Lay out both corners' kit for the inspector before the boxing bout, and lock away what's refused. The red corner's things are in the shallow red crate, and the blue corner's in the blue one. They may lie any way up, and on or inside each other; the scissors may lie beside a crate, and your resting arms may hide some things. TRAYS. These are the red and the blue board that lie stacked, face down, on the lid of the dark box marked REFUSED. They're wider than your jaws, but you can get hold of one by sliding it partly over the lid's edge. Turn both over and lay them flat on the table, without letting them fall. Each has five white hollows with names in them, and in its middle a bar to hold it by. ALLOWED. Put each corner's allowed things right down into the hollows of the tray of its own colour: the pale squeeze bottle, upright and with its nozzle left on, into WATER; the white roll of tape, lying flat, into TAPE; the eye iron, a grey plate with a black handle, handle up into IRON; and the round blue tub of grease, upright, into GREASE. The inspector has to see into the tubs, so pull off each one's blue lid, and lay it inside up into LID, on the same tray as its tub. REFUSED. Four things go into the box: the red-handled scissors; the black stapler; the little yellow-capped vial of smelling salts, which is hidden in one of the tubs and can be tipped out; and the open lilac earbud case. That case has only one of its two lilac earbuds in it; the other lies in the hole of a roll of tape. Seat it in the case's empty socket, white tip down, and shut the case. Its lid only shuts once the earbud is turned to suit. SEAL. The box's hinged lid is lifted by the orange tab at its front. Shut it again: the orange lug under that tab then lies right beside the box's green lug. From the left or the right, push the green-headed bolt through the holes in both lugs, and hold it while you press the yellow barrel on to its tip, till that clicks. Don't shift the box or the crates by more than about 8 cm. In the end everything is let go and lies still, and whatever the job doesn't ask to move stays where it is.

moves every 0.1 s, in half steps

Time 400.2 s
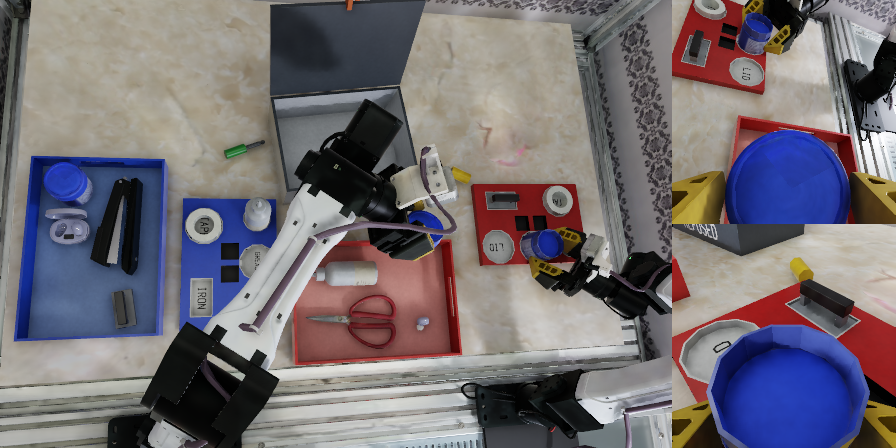C573 R635712291426531560562497579056 L564669289582554480502462408060

R502512496492500498490
R502512496492500498490
R502512496492500498490
R502510498494500498490
R502510498494500498490
R502510498494500498490
R502510496494500498490
R502510498494500498490
R502510498494500498490
R502510496494500498490
R502510498494500498490
R502510498494500498514 L502498500492496496490
R502510498494500498511 L502494502484494491490
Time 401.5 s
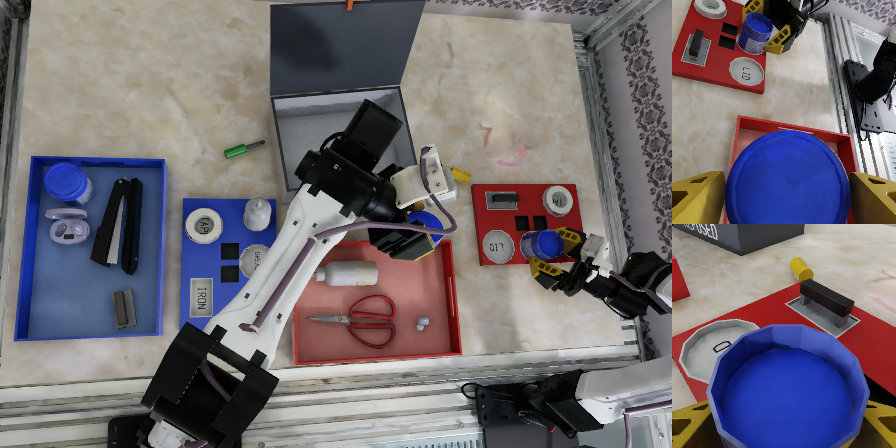C573 R635713291426533559561497579061 L564669289582554480504460408060

R506492494494500498510 L504492504473490485490
R508456494 L510486506463486478490
R506434500 L516482511457486472490
R500412506506504504500 L519480513455486468490
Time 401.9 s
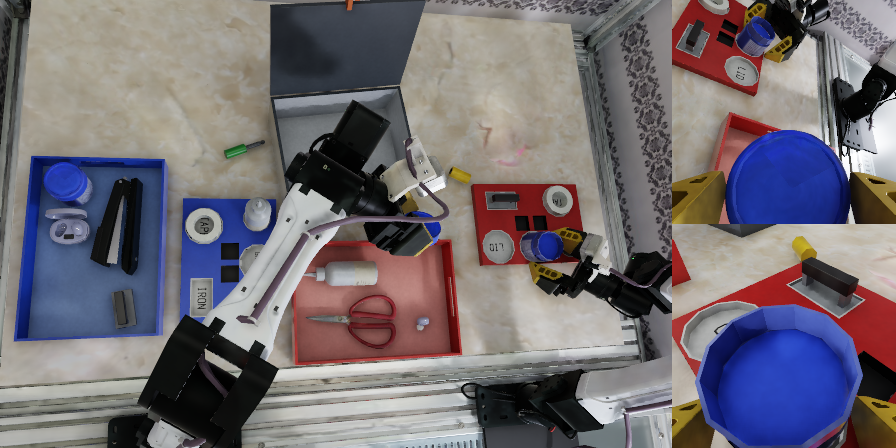C573 R637714290427538556561500579067 L563671290585547478509446416060

R483390519514508505510 L523476515461488468490
R469380529518510509510 L523480515463488470490
R457384530517512513506 L523476517469490471490
R443390525517512517500 L521476517471492473490
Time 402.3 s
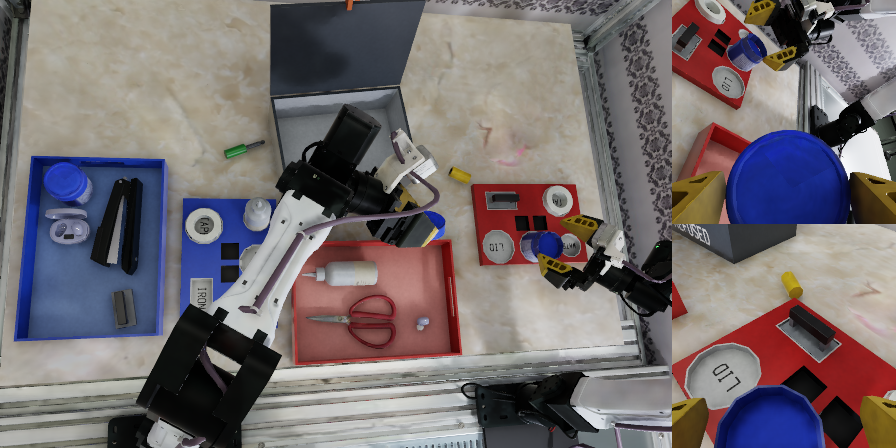C573 R634701293431540561564494576076 L565672292592532478510427433060

R439392523519512519500 L521474521475492473490
R439390523523512519500 L519474521477492473490
R435392519523510517500 L521482517475494473490
R431396515523508515500 L521486517475494473490
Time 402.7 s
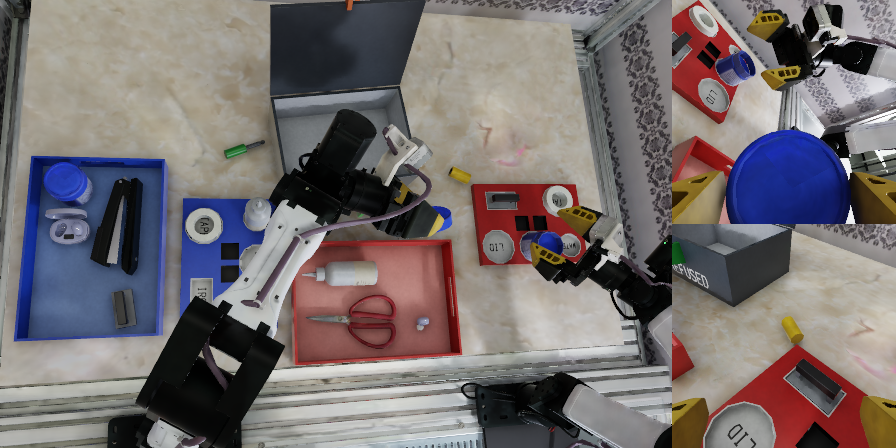C573 R624689296435534567570493571076 L567670294596520481507417445060

R429402511521508513500 L523488517475494475490
R428408505522508511500 L523496517473494477490
R426412499522508509500 L525508519471494479490
R426416497522510507500 L521516519471492479490
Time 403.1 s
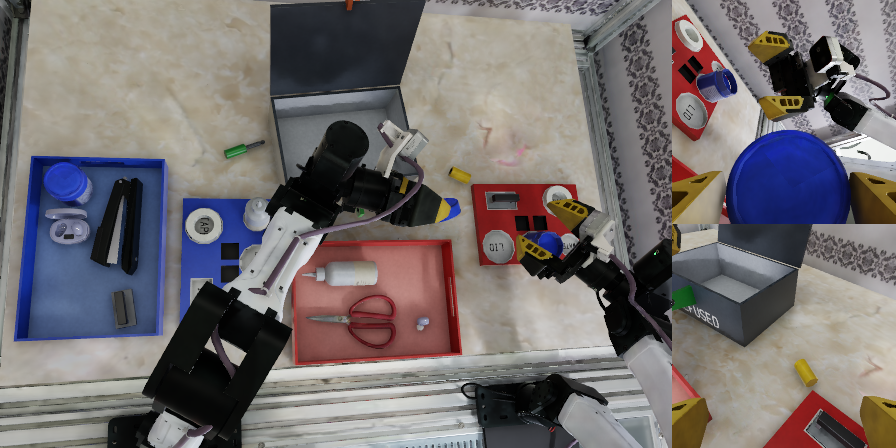C573 R612680296436529572573491568076 L569668297598508485501409458060

R426422493522510507500 L521518515471492479490
R426430489522512507500 L521514513471490479490
R429436487522514507500 L524510511473488479490
R429442485522516505500 L524510511473486481490
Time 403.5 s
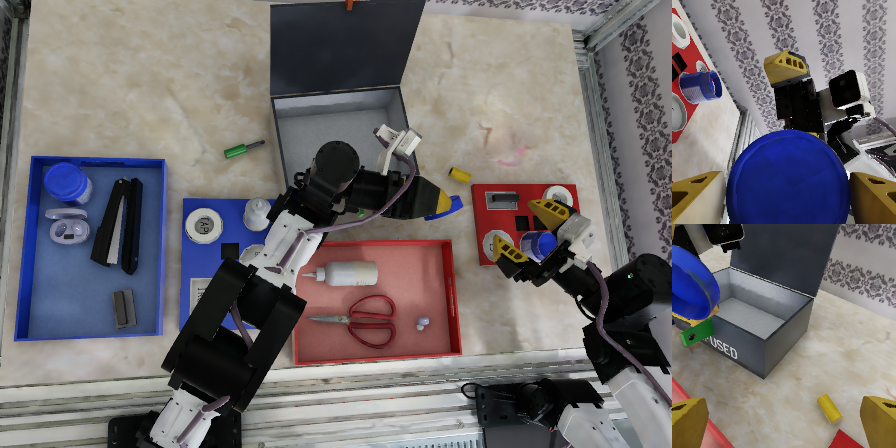C573 R598673294438525574574489566076 L571669299599498487494404473060

R431446485524520507500 L522510511473484481490
R439450485524520507500 L519512513475484481490
R466454492524520507500 L516516511481486485490
R480458497526522509500 L514516511485488487490
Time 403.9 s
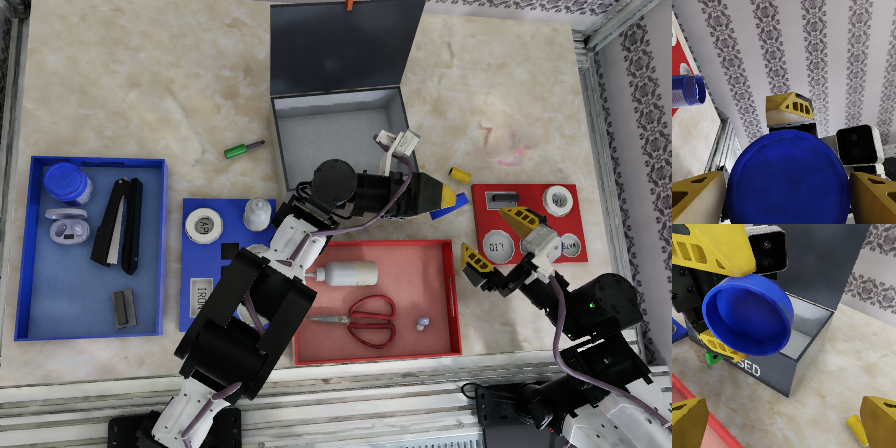C573 R586672291441523578577486562076 L573669299599491491489402485060

R484462495528520509500 L512518509488488489490
R474462489528514511500 L512520509490490492490
R478458491528512511500 L510524506492490494490
R484456495525512513500 L510526506492490494490
